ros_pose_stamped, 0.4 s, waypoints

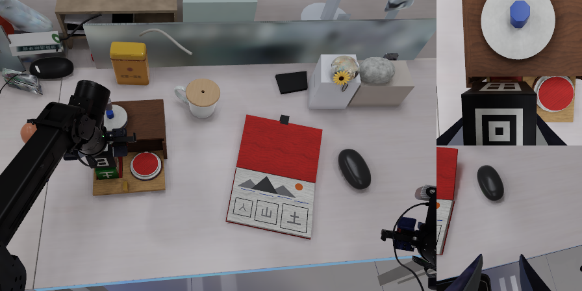R 233 -430 170, 63 -14 -77, -21 -98 0, 39. L 454 200 116, 33 2 -94, 5 -100 0, 58. Camera 30 15 865, 49 -9 -86, -7 -100 7
right_pose: {position: {x: 0.2331, y: -0.4301, z: 0.1700}, orientation: {x: 0.934, y: -0.100, z: 0.341, w: 0.038}}
right_gripper: {position: 0.0392}
left_pose: {position: {x: 0.4541, y: 0.2002, z: 0.1156}, orientation: {x: -0.986, y: -0.025, z: -0.167, w: 0.004}}
left_gripper: {position: 0.0580}

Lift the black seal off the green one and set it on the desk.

right_pose: {position: {x: 0.2332, y: -0.4301, z: 0.1698}, orientation: {x: 0.934, y: -0.099, z: 0.340, w: 0.039}}
right_gripper: {position: 0.0402}
left_pose: {position: {x: 0.3110, y: 0.2507, z: 0.1014}, orientation: {x: -0.984, y: -0.047, z: -0.171, w: 0.008}}
left_gripper: {position: 0.0165}
